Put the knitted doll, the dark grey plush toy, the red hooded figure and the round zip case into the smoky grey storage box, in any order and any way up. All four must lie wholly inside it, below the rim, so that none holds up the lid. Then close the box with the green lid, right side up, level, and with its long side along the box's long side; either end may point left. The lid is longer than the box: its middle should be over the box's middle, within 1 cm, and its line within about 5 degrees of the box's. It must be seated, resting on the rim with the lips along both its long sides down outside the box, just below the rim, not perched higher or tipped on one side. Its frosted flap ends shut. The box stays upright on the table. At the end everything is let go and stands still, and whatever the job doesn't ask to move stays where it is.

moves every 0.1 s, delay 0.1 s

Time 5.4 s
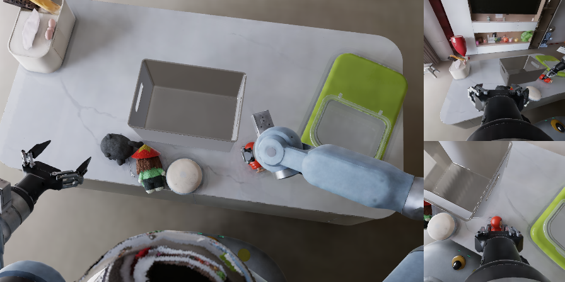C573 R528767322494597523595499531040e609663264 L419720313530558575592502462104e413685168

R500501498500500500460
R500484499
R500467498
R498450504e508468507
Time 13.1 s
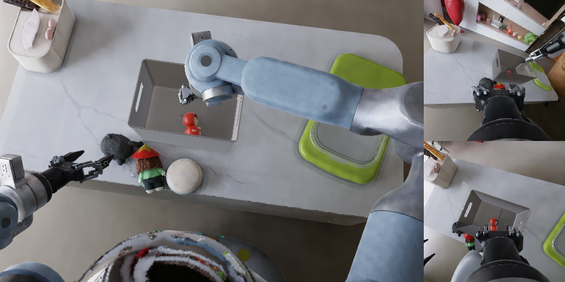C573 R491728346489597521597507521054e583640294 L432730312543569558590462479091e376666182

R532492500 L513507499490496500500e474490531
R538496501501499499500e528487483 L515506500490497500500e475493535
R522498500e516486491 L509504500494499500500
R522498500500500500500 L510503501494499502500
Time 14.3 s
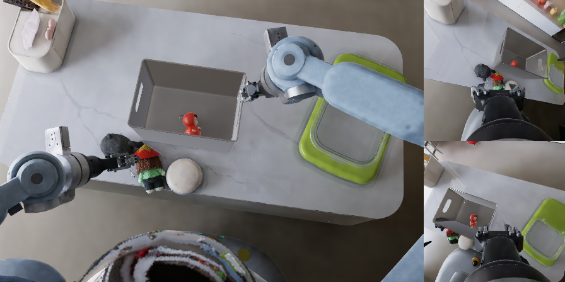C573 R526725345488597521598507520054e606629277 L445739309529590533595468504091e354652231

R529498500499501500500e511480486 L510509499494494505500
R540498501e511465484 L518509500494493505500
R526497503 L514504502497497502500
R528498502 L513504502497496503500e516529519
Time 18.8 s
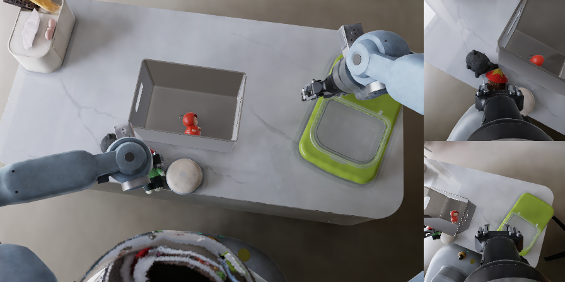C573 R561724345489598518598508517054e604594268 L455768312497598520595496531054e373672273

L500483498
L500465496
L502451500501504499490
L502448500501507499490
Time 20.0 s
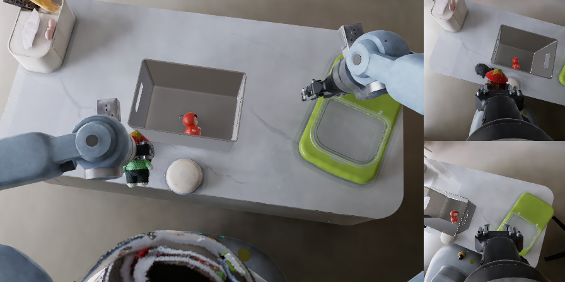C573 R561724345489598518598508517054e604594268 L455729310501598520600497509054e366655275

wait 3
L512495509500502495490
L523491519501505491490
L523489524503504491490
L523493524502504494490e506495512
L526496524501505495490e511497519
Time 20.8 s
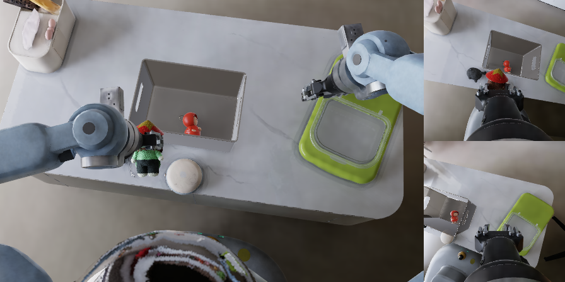C573 R561724345489598518598508517054e604594268 L464726316513597521599486502054e367654276

L525498526502505496490
L525500526502505497490
L526500526502505498490
L526500526501505499490
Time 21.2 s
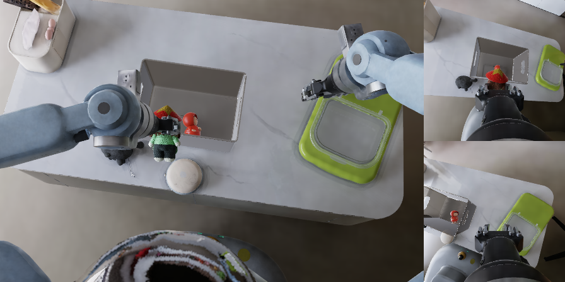C573 R561724345489598518598508517054e604594268 L475725325520595522598481494054e373655284

L526501526501504499490e521497525
L526501526502504499490e521494524
L524501526502504500490
L525502526502504499490
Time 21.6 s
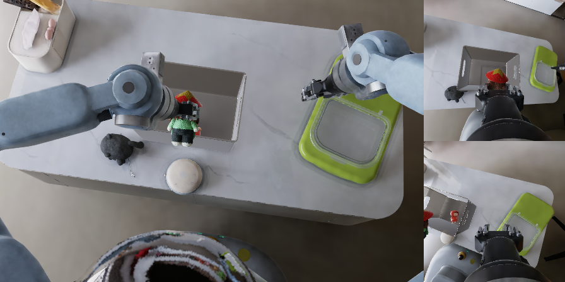C573 R561724345489598518598508517054e604594268 L486725334523595522597479486054e381655293

L526503527503503499490
L525504526502503499490
L524512522e521497516
L520520523501501499490e520498514
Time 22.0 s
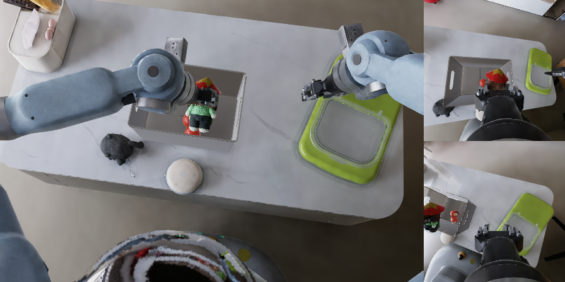C573 R561724345489598518598508517054e604594268 L497726343526593524596478480054e390657300

L516522520
L508529512
L504536506
L500540502
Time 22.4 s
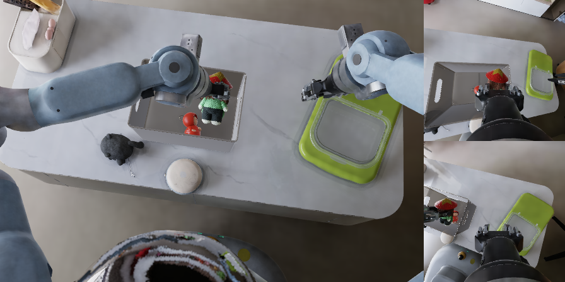C573 R561724345489598518598508517054e604594268 L504735350528593525595477479054e397658304

L500539502
L500539503
L499537501
L499524501
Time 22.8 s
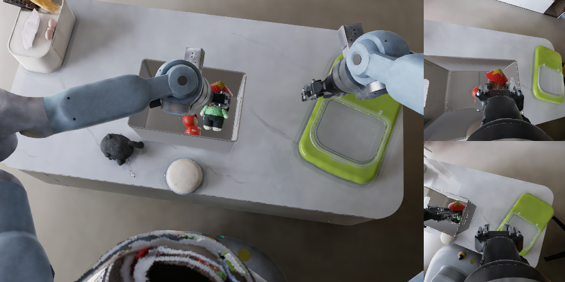C573 R561724345489598518598508517054e604594268 L504750351528593525595478479054e400664303

L499519501
L500518502
L499520500
L499517501
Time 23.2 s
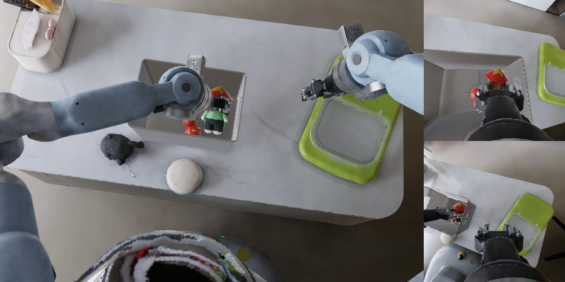C573 R561724345489598518598508517054e604594268 L505757351527593524595478479054e401667302

L499513502
L499511501
L499509501
L499508501e502497502
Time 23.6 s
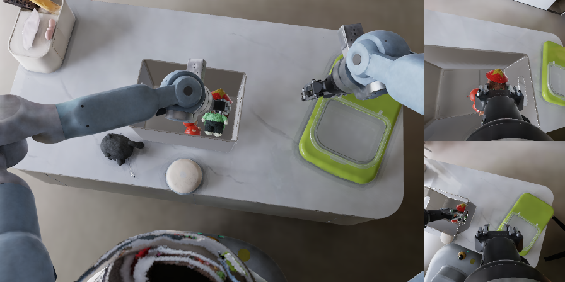C573 R561724345489598518598508517054e604594268 L505761351527593524595478479054e402669302

L499508501e502497503
L499507502
L499506502
L499504501500501500519
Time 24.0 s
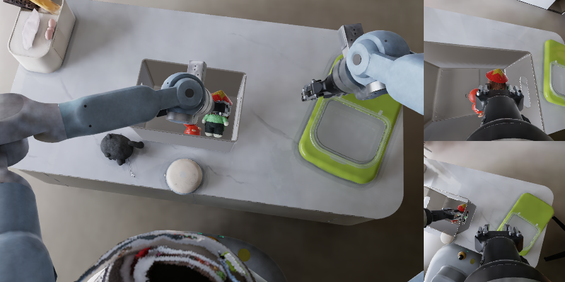C573 R561724345489598518598508517054e604594268 L505764351527593524595478479054e403668303

L499503500500501500519
L499502500500500501517
L498502501500499501506
L499502501
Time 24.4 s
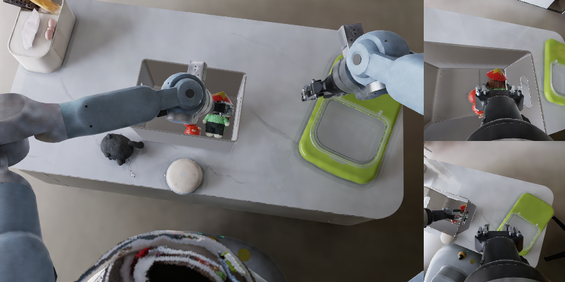C573 R561724345489598518598508517054e604594268 L505764351527593524595478478071e403668303

L498502501
hold
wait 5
L499476499
L497452498
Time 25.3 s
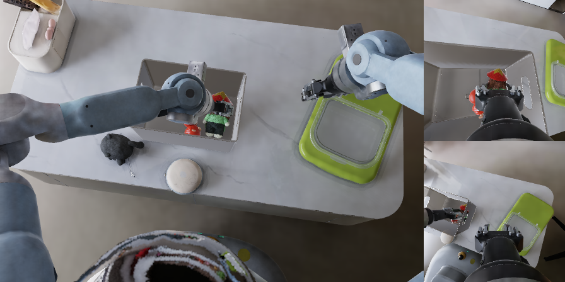C573 R561724345489598518598508517054e604594268 L504764351526594524595479479072e403668303

L500434502
L501434500
L496437497501500499526e485482499
L491439496501499498526e482482496
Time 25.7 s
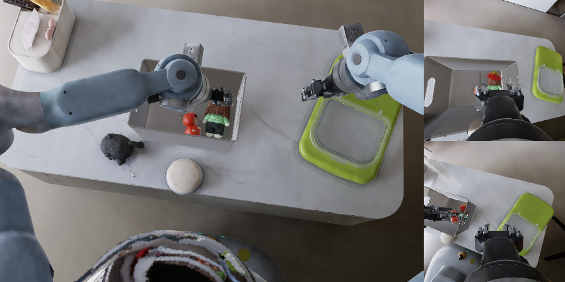C573 R561724345489598518598508517054e604594268 L503742350526594523596479480075e398660304

L481457493499494497519
L473473492498490497506
L474486490497490498500
L474492489497489498500
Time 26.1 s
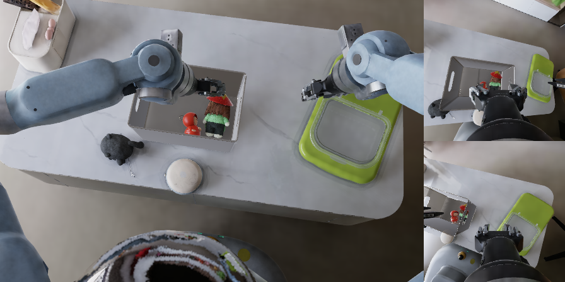C573 R561724345489598518598508517054e604594268 L495728348526593524596475489098e390655301

L470496487496487498500
L472499489496489498500
L473498489497489497500
L470498487496487497500
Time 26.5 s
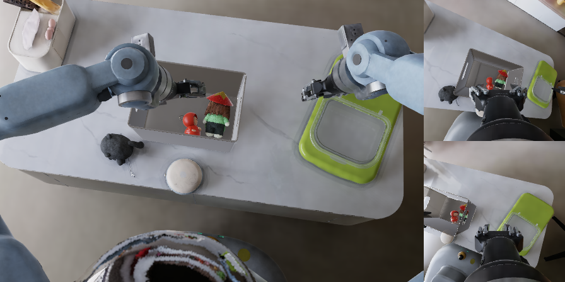C573 R561724345489598518598508517054e604594268 L483726344525594523596472510098e380653293

L474498489497489498500
L474498490498489498500
L470498487497486498500
L472498489498488499500e482500475
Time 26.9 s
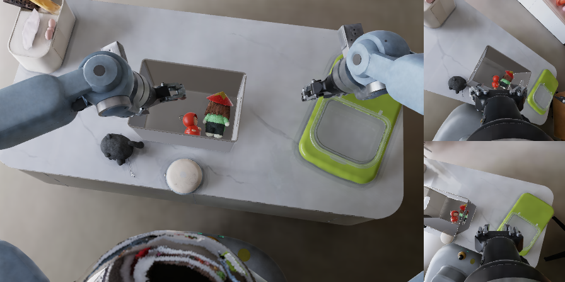C573 R561724345489598518598508517054e604594268 L471725340524594523591470528098e371651284

L474498488499489499500e484500475
L469499487499487499500
L470499488499488500500
L471499488499488501500
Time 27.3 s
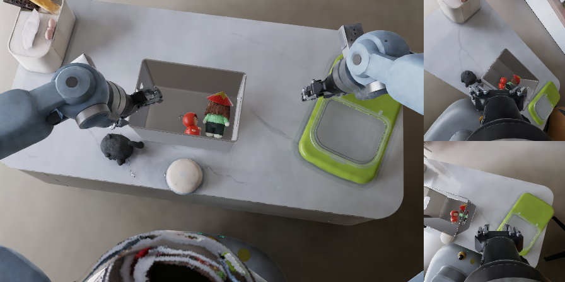C573 R561724345489598518598508517054e604594268 L458725335520595525584470546098e364649273

L470499487499487501500
L471500488499488501500
L473507488497487501500e492498481
L472514488496485501500e494501483
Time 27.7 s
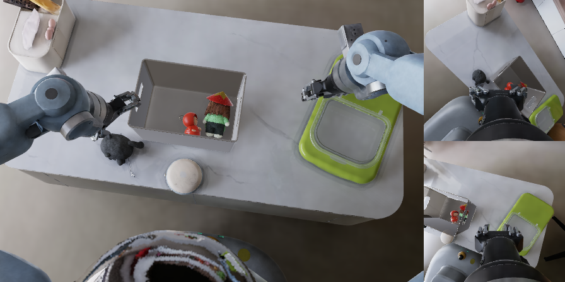C573 R561724345489598518598508517054e604594268 L446726331514596526574473561098e359645265

L480513490496489501500
L484518493495489500500
L484524495494486499500
L486522495494489500500
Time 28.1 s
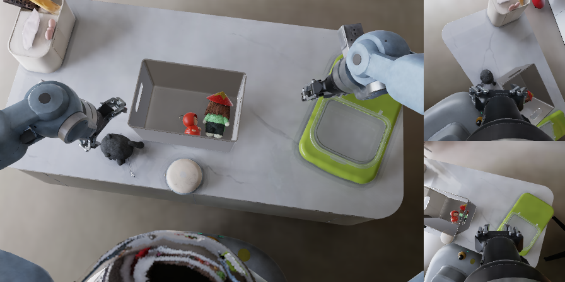C573 R561724345489598518598508517054e604594268 L438733328509597522562477575098e357646261

L490519496493491499500
L494518498493491498500
L493518499494492498500e503516499
L495513499495494498500e503516497
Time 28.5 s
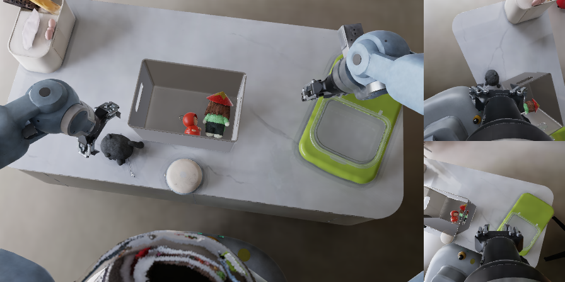C573 R561724345489598518598508517054e604594268 L434740326508599514550484585098e358648261

L496511499495495498500
L497508500495495499500
L497507500496496499500
L498506500497497499500
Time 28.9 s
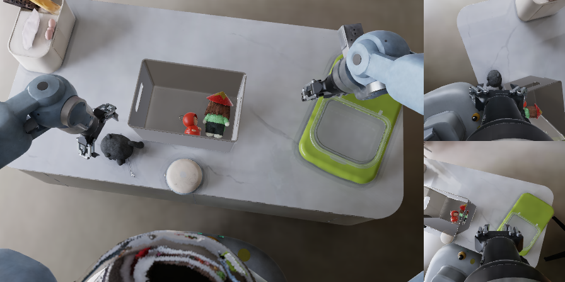C573 R561724345489598518598508517054e604594268 L432745326509599507543489589098e359653261

L498506499496497499500
L499505499496497498500
L498505500497497498500
L498504500498498499500
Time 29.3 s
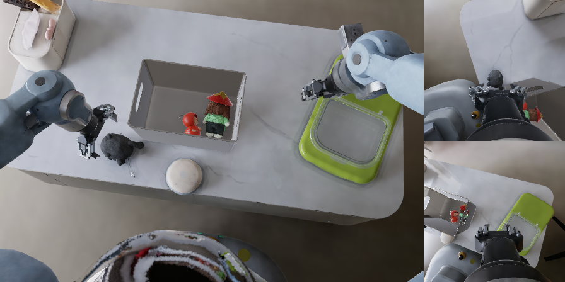C573 R561724345489598518598508517054e604594268 L432747325511599503539493592098e360657260

L500502500
hold
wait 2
L501514501
L501530501
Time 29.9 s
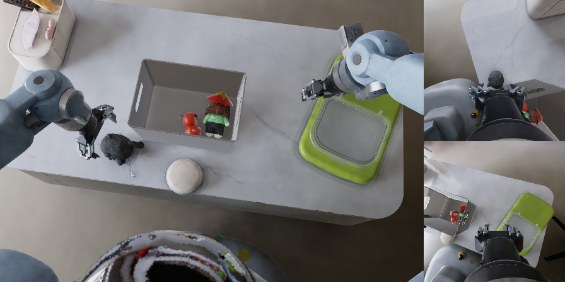C573 R561724345489598518598508517054e604594268 L431749325512599502538494592098e361659260

L500531499
L500526499e508523495
L501525501e510527493
L503525498
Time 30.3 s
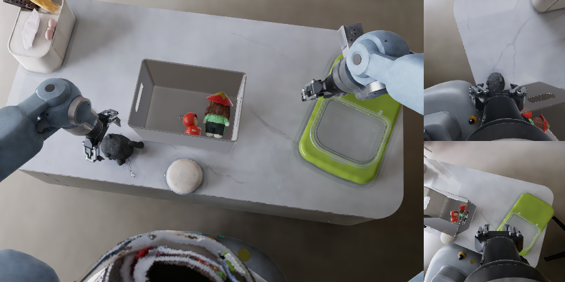C573 R561724345489598518598508517054e604594268 L432760326511599502538494592098e363665260

L502522499
L500512501500499500460
L500505499500500500460e503506498
L499500501500500500460e502504498
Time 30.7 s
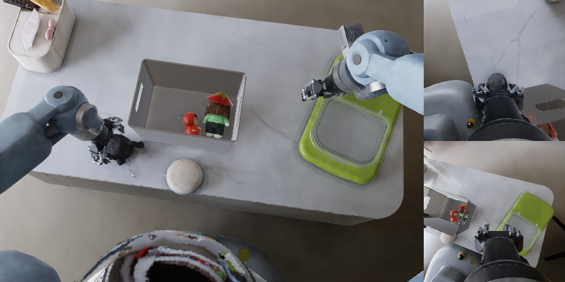C573 R561724345489598518598508517054e604594268 L433766325512599501538494592079e365671259

L501500500500500500460
L500500501500500500460
L500500501500500500460
L500499501500500500460
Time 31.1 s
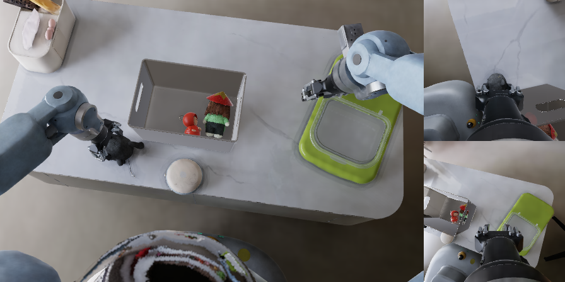C573 R561724345489598518598508517054e604594268 L433767325512599501538495592066e366672258

L500481501
L500463500
L500450504503505503490
L501448503504510505490e496489504
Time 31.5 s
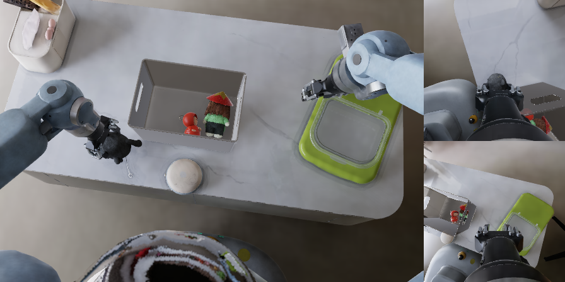C573 R561724345489598518598508517054e604594268 L432758325511599500539496592066e364669259

L503447503505514506490e498490506
L502448503506515506490
L502448503506516507490
L501449501505516507490
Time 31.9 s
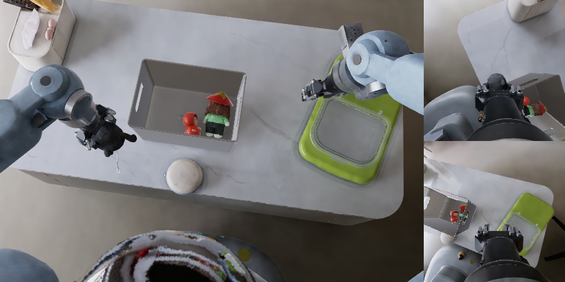C573 R561724345489598518598508517054e604594268 L432738325503600505555494583066e363662262

L499468502504510505490
L499488502502503502490
hold
hold
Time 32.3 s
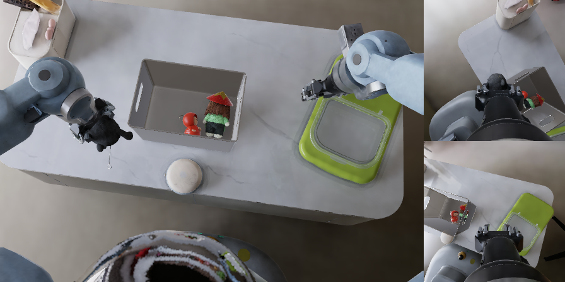C573 R561724345489598518598508517054e604594268 L433728326498600509565494576066e361650266

hold
L504495503506505500490
L508490507512511500490
L513487508513515500490
L516487509512516500490
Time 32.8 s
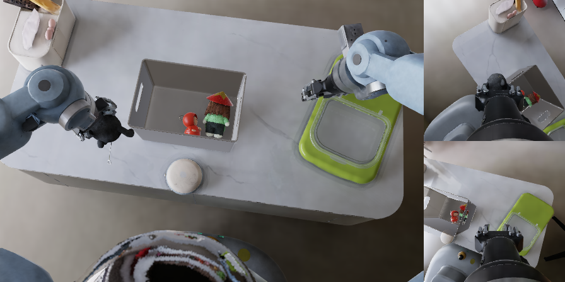C573 R561724345489598518598508517054e604594268 L434725328500598520572487569066e360649265

L521489514509518500490
L525491516505519501490
L529494521502519501490
L528497524501519502490
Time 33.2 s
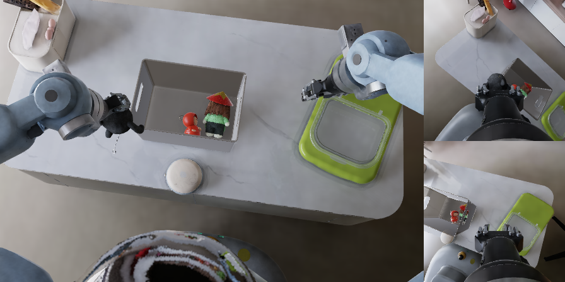C573 R561724345489598518598508517054e604594268 L444721334506596529587481546066e361649267

L516499516500510502490
L516500515500510503490e513499523
L522500519500516504490e518498529
L528499524500519505490
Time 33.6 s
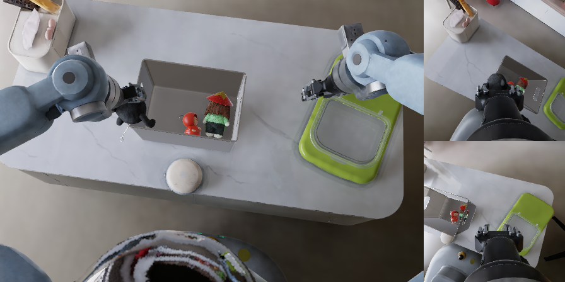C573 R561724345489598518598508517054e604594268 L451721339508596528594484530066e366652275

L526499524499518506490
L526501523499518507490
L525502523499517507490e528488534
L522512522497514507490e528485532
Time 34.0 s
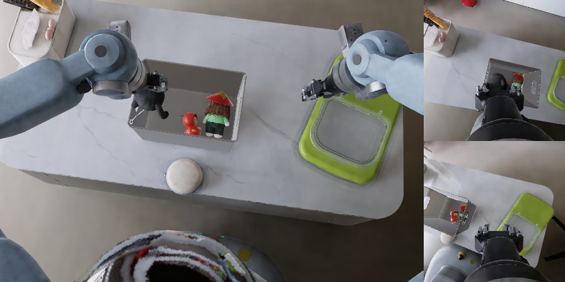C573 R561724345489598518598508517054e604594268 L464721349507597524600493500066e378654290

L518519522496511507490
L512518515497507504490
L505523510498502502490e511494510
L501531508e507494507
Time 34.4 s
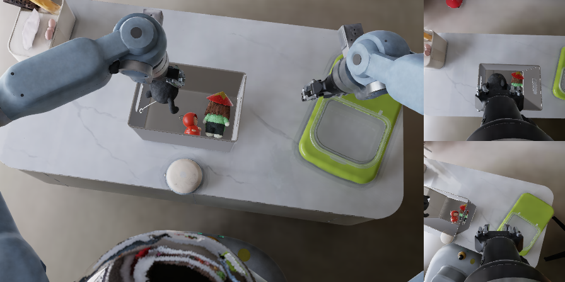C573 R561724345489598518598508517054e604594268 L471727355503598519599499486066e388652300

L500538507
L499525504
L499526501
L499531504e506497504
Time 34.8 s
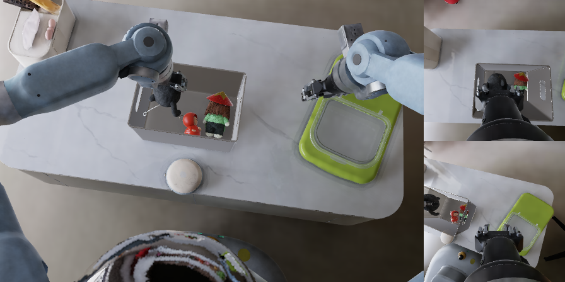C573 R561724345489598518598508517054e604594268 L471739358502598519599500486066e391652302

L498538501e507498505
L495525504
L498520503
L500520502
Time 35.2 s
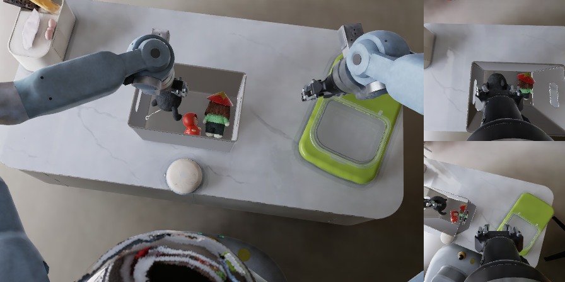C573 R561724345489598518598508517054e604594268 L471750359502598519599500486066e393652303

L499521501e506500504
L499517501e505497504
L498511503
L499509503
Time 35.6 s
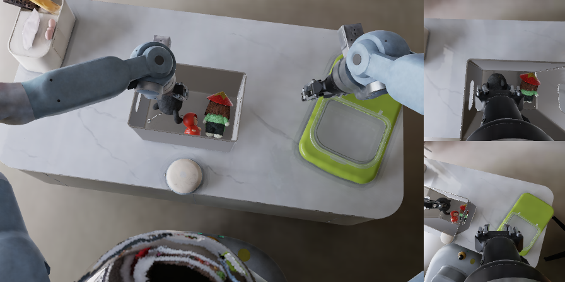C573 R561724345489598518598508517054e604594268 L471757359502598519599500486066e394653304

L500508501
L499508500
L500507501e504493504
L500507501e505491505
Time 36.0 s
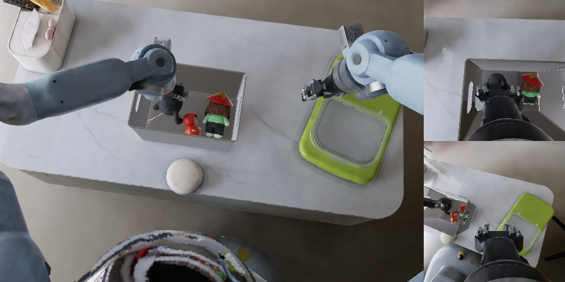C573 R561724345489598518598508517054e604594268 L471759359502598519599500486066e395654304

L499506502
L499504501
L500502501500501500517
L501501500500501500517
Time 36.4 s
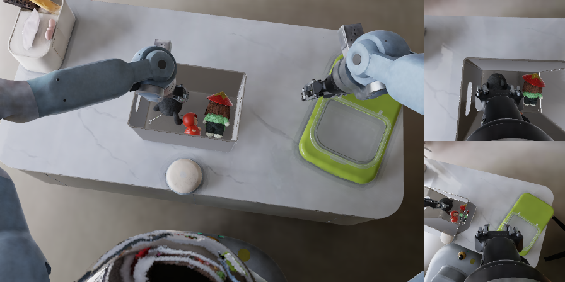C573 R561724345489598518598508517054e604594268 L471762360502598519599500486066e396652305

L500501500500500500515
L500500500500500500505
hold
hold
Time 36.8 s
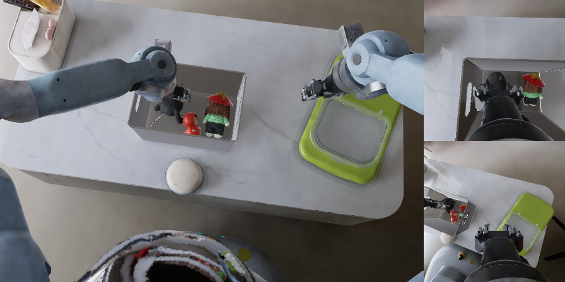C573 R561724345489598518598508517054e604594268 L471762360502598519599500486081e396652306

hold
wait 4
L501478498
L501455497
L505440500
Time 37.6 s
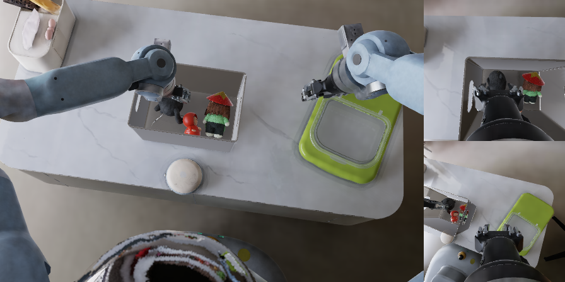C573 R561724345489598518598508517054e604594268 L470757359501598518599501486081e395650305

L505441498
L505443492501501499522
L505444488501501500522
L506463477501502500516
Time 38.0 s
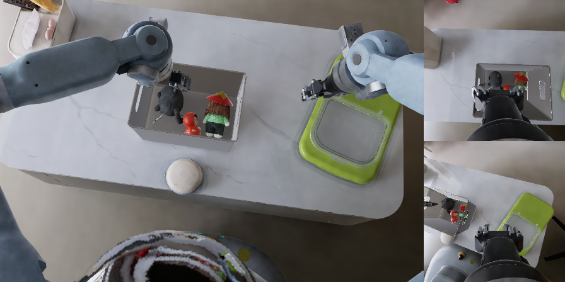C573 R561724345489598518598508517054e604594268 L471735356502598518599501486093e391641304

L507482469501503499505
L505493461500504499500
L505496461501503499500
L506499461
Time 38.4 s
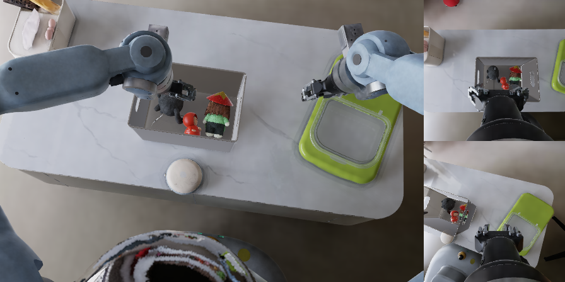C573 R561724345489598518598508517054e604594268 L473727345503598520599500483103e387637302

L505502460500502500500e495495496
L503502475e498492499
L503501476500502499500
L504501469500502499500
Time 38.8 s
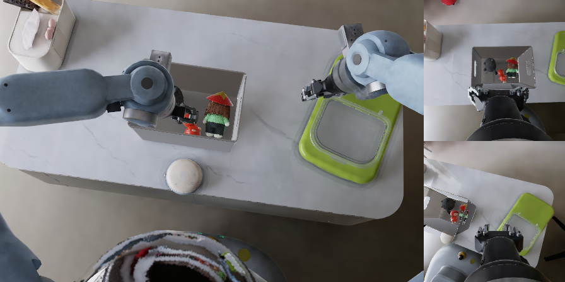C573 R561724345489598518598508517054e604594268 L474727332504598520598500481103e385636301

L505503460500503499500
L503502475
L502507475
L502511471499501499500
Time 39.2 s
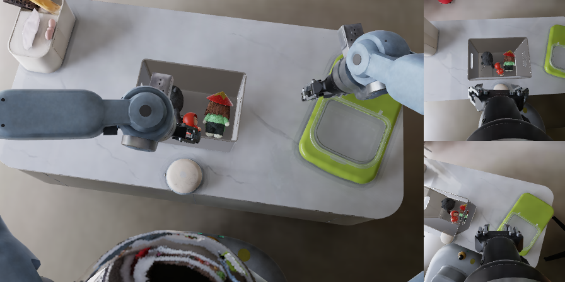C573 R561724345489598518598508517054e604594268 L476728322505598521598499479103e384636300

L504515461498502499500e503502502
L503520467498501500500e507504505
L503525471
L503526474
